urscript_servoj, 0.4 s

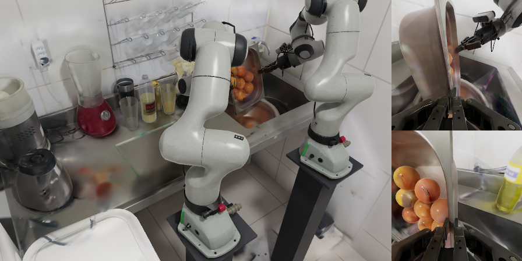R joints -29 26 -5 -123 89 128 -134, 581 -507 106, 68 47 -56, 49 -86 -12, 13. L joints -42 42 7 -103 -116 129 128, 538 -249 108, 11 -92 -36, -95 -21 25, 5. Camera -529 694 962, 64 -44 -63, -56 -83 1
servoj([-0.5111, 0.4605, -0.0941, -2.1522, 1.5486, 2.2324, -2.3302]) # right
rq_move(217) # right
servoj([-0.7314, 0.7333, 0.1215, -1.7969, -2.0207, 2.2513, 2.2348]) # left
rq_move(242) # left

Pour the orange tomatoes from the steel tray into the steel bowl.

servoj([-0.6218, 0.5530, -0.0714, -2.1796, 1.7296, 2.0317, -2.6380]) # right
rq_move(254) # right
servoj([-0.7743, 0.7453, 0.1408, -1.7835, -2.1946, 2.3169, 2.5681]) # left
rq_move(254) # left
